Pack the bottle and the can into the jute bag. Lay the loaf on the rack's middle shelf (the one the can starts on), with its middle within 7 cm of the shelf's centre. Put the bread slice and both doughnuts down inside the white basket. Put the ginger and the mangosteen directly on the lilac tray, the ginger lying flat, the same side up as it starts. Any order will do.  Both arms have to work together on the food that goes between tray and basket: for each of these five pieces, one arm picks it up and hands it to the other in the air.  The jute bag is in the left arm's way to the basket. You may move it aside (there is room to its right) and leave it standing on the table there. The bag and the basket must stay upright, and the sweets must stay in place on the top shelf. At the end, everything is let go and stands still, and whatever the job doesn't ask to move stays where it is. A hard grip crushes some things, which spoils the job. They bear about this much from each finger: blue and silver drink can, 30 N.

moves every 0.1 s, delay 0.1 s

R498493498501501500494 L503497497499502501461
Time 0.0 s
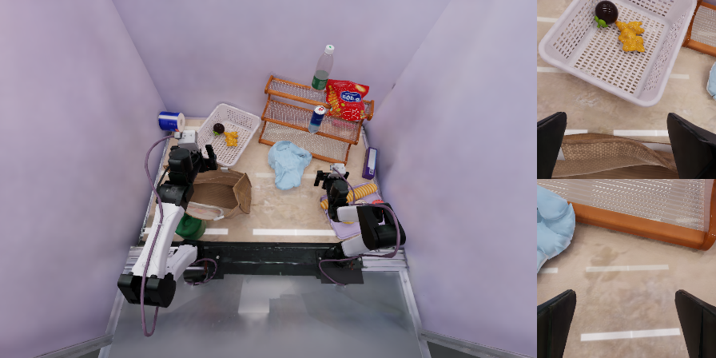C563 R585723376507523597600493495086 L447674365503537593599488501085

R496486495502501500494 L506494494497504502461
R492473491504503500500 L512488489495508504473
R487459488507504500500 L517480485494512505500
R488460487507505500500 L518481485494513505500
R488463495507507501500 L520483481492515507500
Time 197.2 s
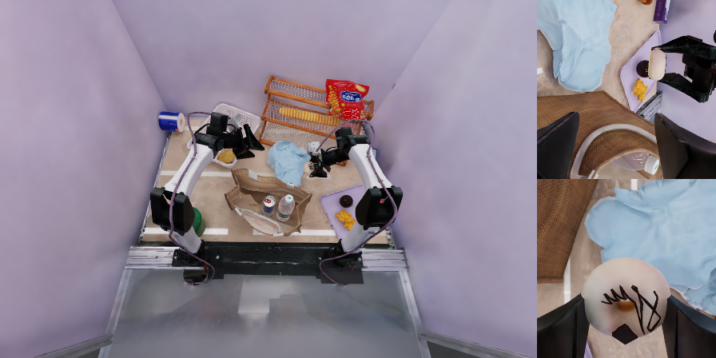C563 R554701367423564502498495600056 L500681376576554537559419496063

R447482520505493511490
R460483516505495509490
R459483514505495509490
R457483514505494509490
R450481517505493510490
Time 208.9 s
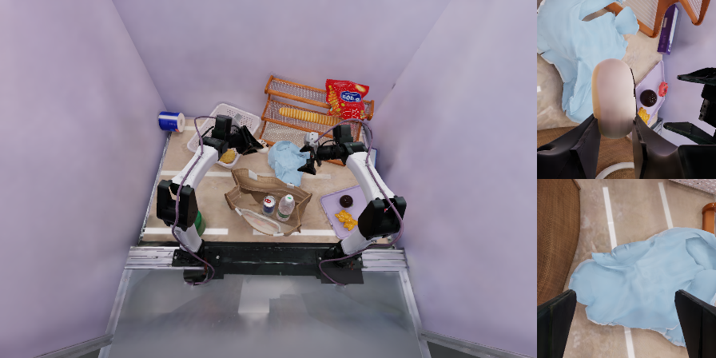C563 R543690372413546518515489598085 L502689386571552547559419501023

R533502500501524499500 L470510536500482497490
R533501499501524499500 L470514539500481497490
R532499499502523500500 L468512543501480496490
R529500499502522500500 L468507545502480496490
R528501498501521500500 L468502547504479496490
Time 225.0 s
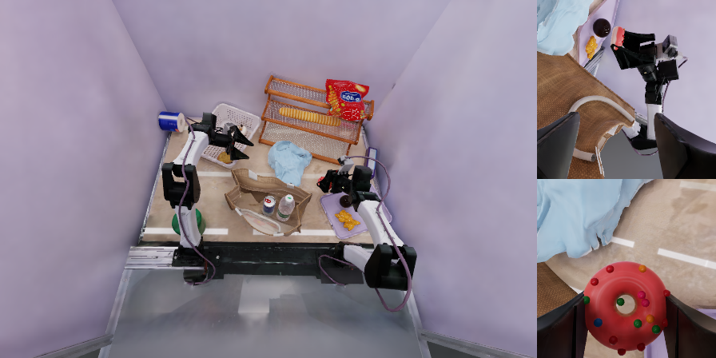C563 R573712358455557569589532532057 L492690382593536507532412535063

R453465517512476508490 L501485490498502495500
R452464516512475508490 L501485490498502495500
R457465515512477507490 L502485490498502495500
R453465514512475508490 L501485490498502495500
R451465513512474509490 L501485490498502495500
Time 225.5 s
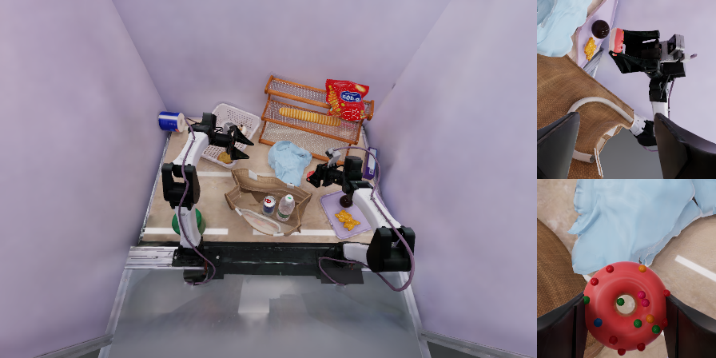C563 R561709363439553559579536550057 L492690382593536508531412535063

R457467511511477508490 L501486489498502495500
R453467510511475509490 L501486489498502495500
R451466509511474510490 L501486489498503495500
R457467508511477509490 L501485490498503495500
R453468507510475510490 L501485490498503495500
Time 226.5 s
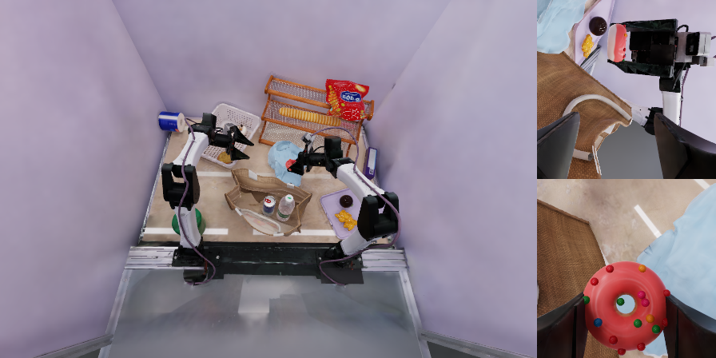C563 R536702372414541530546538580056 L492689381593535507530412536063

R457474497505475509490 L501490495
R459475493504476509490 L500492497
R461473495504477509490 L500494498
R463474493504478509490 L500495498
R468476489502480508490 L500495499
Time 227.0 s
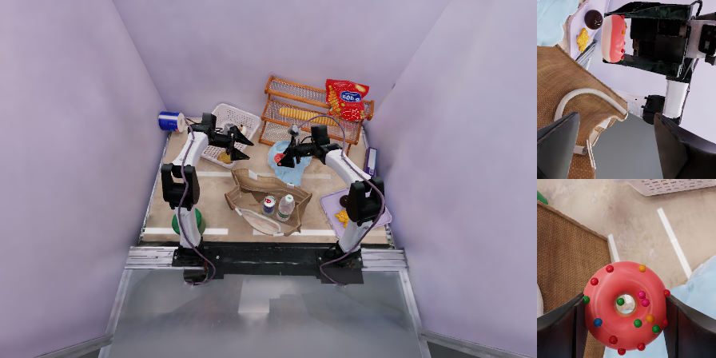C563 R523699378407535512525537589056 L493688380594533505529412537063

R472477489502481508490 L500495499
R475478488502483508490 L500495499
R478479487501485508490 L500495499
R481480486501487507490 L500495499
R482478487501487507490 L500495499
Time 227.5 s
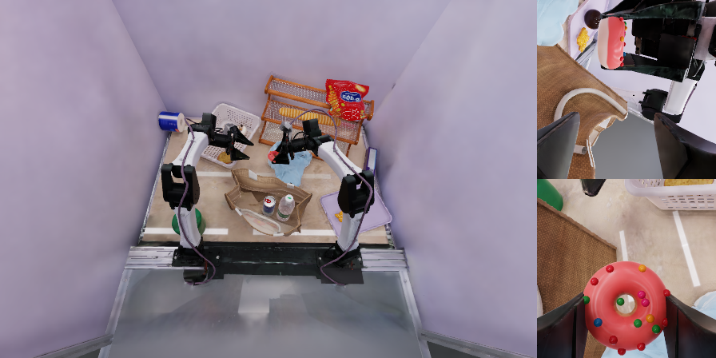C563 R515698379405532498511537592056 L493687379594533505529412537063

R481478488501487507490 L500496499
R481478488501487507490 L500497499
R482479487501488507490 L500497500
R485481485500490507490 L500498500
R488480484500491507490
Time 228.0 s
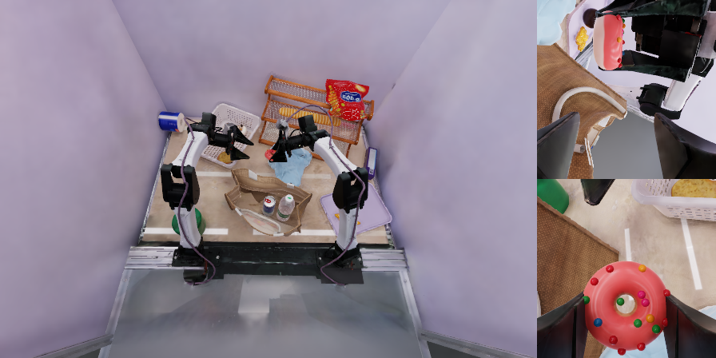C563 R512697380405532492504536593056 L493686379594532505528411536063

R489480485500492507490
R489480486501493507490
R489479487501493507490
R489479488501493507490
R489480488501493507490
R489480488501493507490
R489479488501493507490
R489479488501493507490
R489479488501493507490
R489480488501493507490
R489479488501493507490
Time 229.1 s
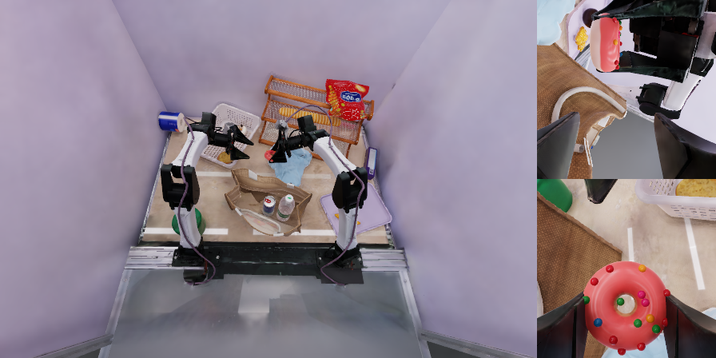C563 R512697380405531491503537593056 L493686379594532505528411536063

R490481489501494506490
R492484490501495505490
R493485491501495505490
R494485491501495505490
R493485491501495505490
R493485491500495505490
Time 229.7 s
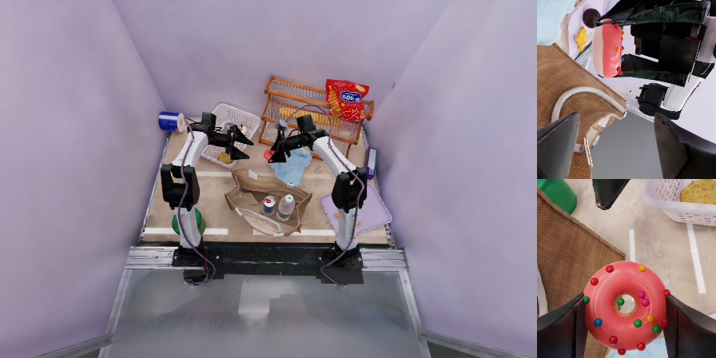C563 R511696379405530489501536593056 L493686379594532505528411536063

R493485491500496505490
R493485492500496505490
R493485492501496505490
R493485492501496505490
R494485492501496505490
R493485492501496505490
R493485492501496505490
R493485492501496505490
R493485492501496505490
R493485492501495505490
R494486492501496505490
R496488495501497504490
R498490497501498503490
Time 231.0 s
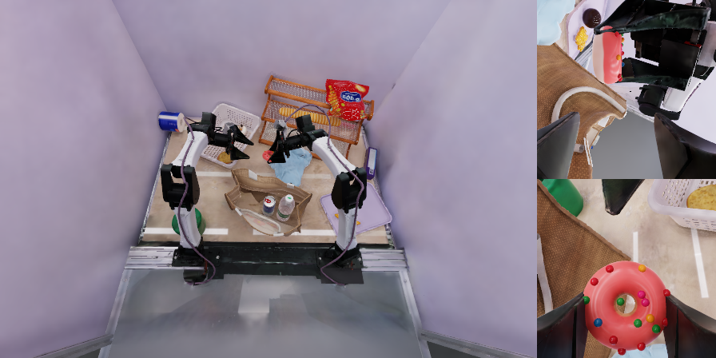C563 R510695377405528487498537593056 L493686379594532505528411536063

R499491497
R499491498
R499491498
R499491498
R499491498
R499491498
R499491498
R499492498
R499492499
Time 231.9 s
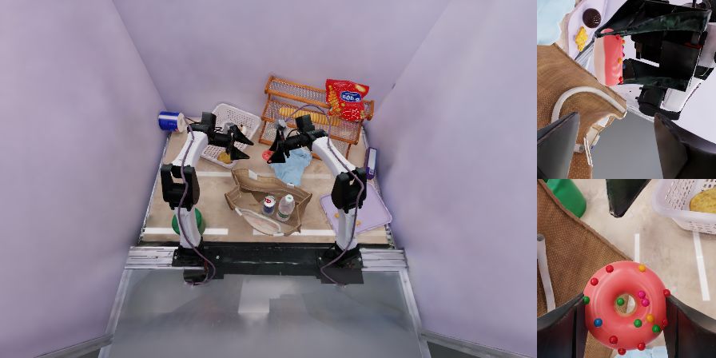C563 R509694377405526486496537593056 L493686379594532505528411536063

R500493499
R500494499
R500495499
R500495499
R500495499 L503502499
R500495499 L505503498
R500495499 L512506497
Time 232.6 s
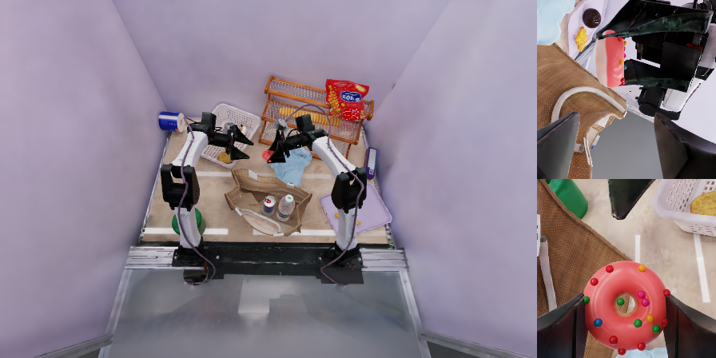C563 R509693377404526485496537593056 L493686379595532505528411536063

R500495499 L517510495
R500496499 L523515495
R500495499 L525516498
R500496499 L524516502499497501500
R500496499 L521514505500496502500
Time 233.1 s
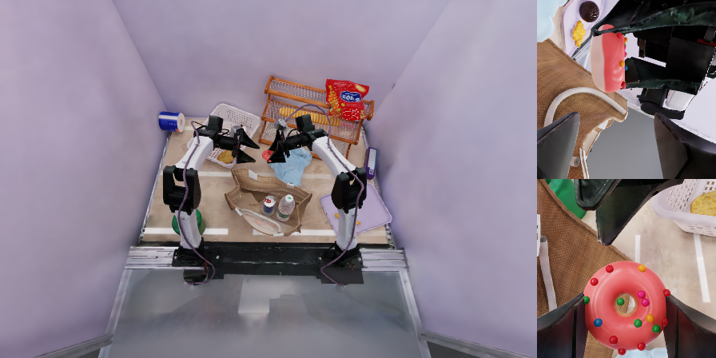C563 R509693377404526485496537593056 L499687375595531503528411535063

R500495499 L517513507500495502500
R500495499 L514511508501495503500
R500496499 L511512508500495503500
R500496499 L510512507500496503500
R500496499 L509513506500496503500
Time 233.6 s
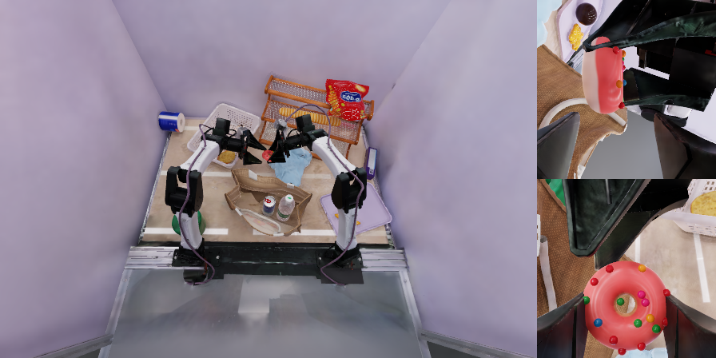C563 R509693377404526485495537593056 L506688375595530503527410535063

R500496499 L507513505499496503500
R500495499 L507514505499496503500
R500496499 L507514505499496503500
R500496499 L506513505499496503500
R500496499 L504512505499496503500
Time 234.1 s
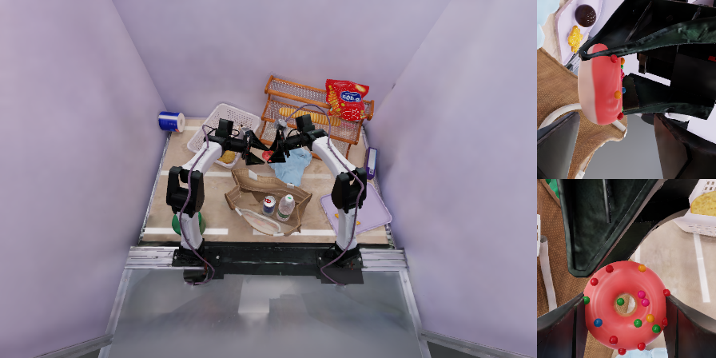C563 R509693377404526485495537593056 L509689375595530503527410534063

R500496499 L502512506499496503500
R500496499 L500512506499496503500
R500496499 L500512506499496503500
R500496500 L500512506499496503500
R500496500 L500512506499496503500
R500498500 L500512506499496503500
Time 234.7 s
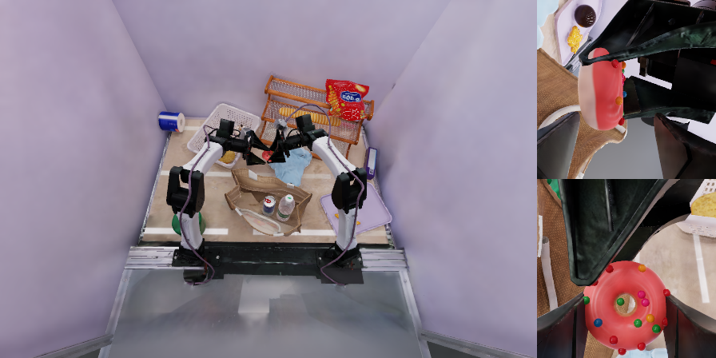C563 R509693377404525485495536593056 L510689375595530503527410534063

L500512506499496503500
L500511505499496502500
L500508503499497501500
L500505502
L500501502
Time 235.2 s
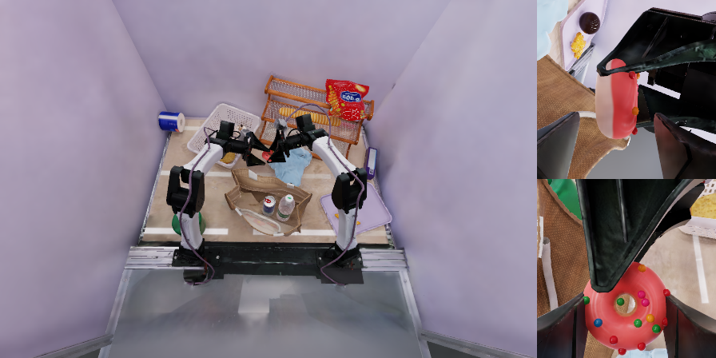C563 R509693377404525485495536593056 L510692376595532505528411537063

hold
hold
hold
hold
L500500500500500500460
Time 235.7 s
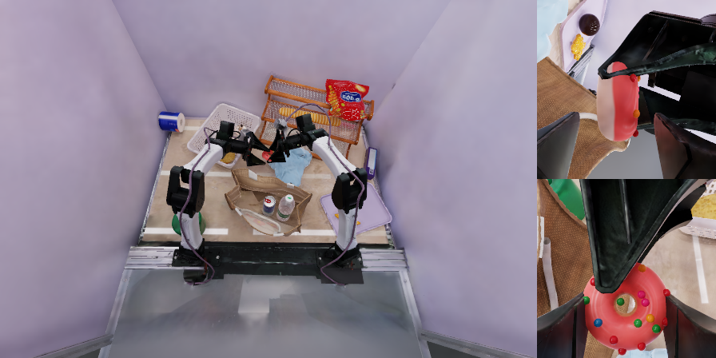C563 R509692377404525485495536593056 L510692376595532506528411536063

L500500500500500501460
L500500500500500500460
L500501500500500501481
L500501500500500501486
L500501500500500501486
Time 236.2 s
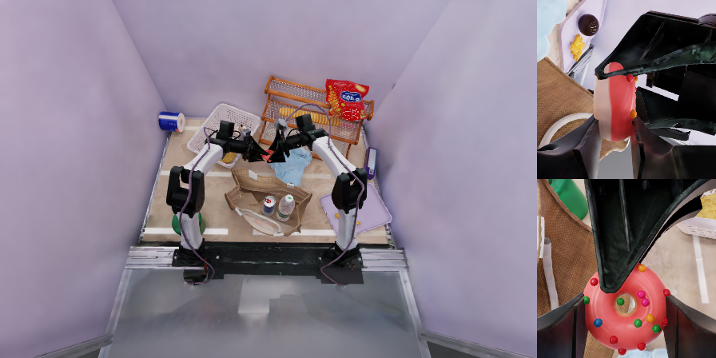C563 R509692377404525485495536593056 L510691376595532506527411536021

L500501500500500501486
hold
hold
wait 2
R500500501500500500530
R500500501500500500530
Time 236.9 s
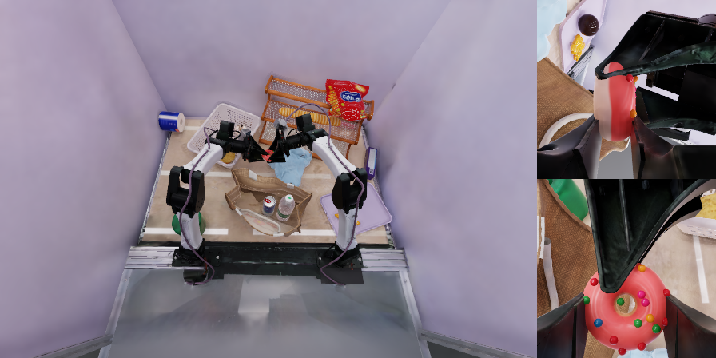C563 R509692377404525485495536593059 L510691376595532506528411536021

R500500501500500500524
hold
L501497500
L501497501
L501497501
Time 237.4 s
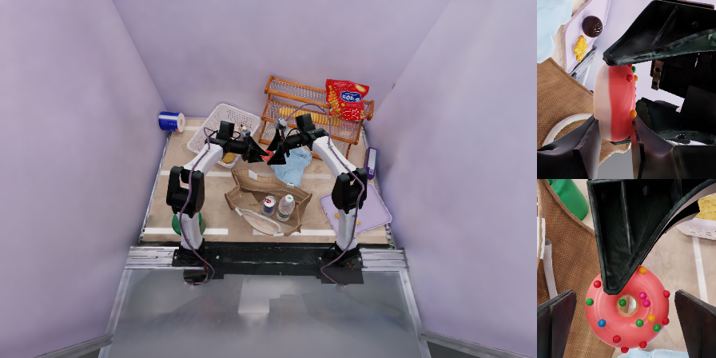C563 R509692377404525485495536593085 L510693376594534507529412537021

R501502500 L501497501
R501503500 L501497500
R504500501 L501498500
R507498502 L501498500
R514493504 L501498500
R520491505 L501498500
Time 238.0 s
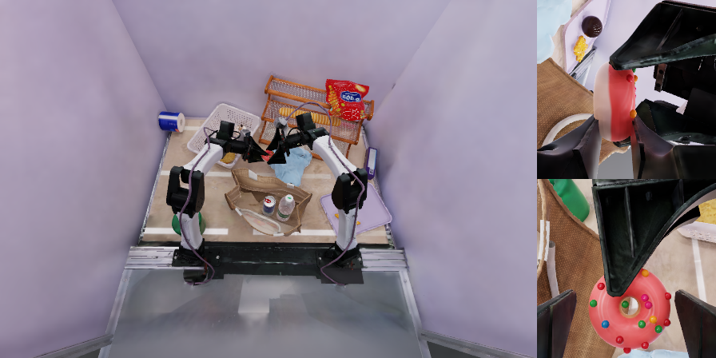C563 R509690377404525485494534594085 L510692376594533507529412537021

R527492508497501499500 L496499504500501498490
R531498510495501498500 L492500507
R527510508492501497500 L483503513500499499490
R520519504490500496500 L476510516499498500490
R512524499489499496500 L464514520498497502490
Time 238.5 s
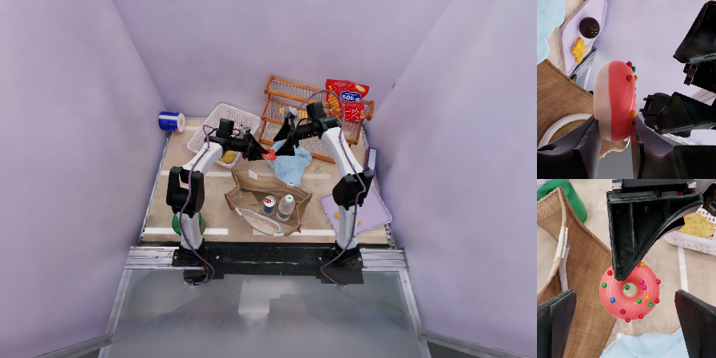C563 R517678380404524488495528596085 L509690377594533508529410533021

R507523498491499497500 L457514521498497503490
R505522499492500498500 L455513523501498505490
R505521501493500498500 L456513523503498506490
R505520502493501498500 L460515522504498507490
R504519503494501499500 L461520523504498508490
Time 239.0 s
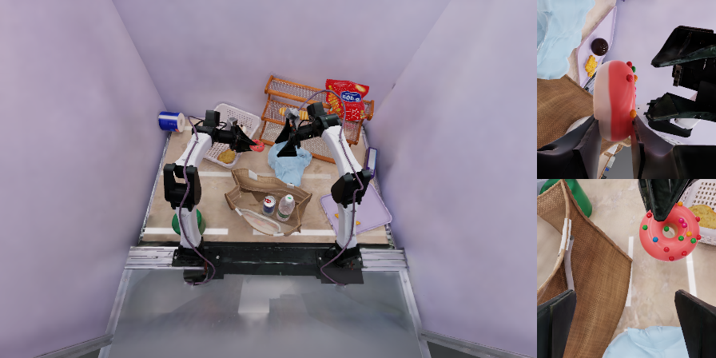C563 R518679379404525486494531595085 L495689388592537516532409526021

R504519504494501499500 L460522526505497510490
R504519504494501499500 L459523530506496511490
R504517503494501499500 L467523521503496509490
R504517504494501499500 L467523521504496509490
R504517504494501499500 L466523524505496509490
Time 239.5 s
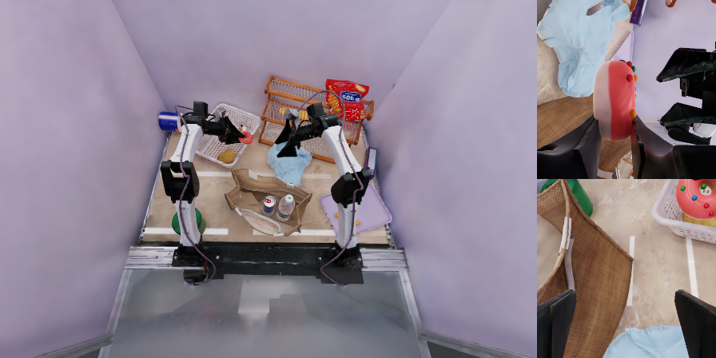C563 R518680379404525485494531595085 L484689398588542523539409515021

R504517504494501499500 L462521532508495510490
R504517504494501499500 L467521526505495508490
R504517504494501499500 L466527524504495508490
R504517503495501499500 L467531525504495509490
R503516503495501498500 L464535531507495510490
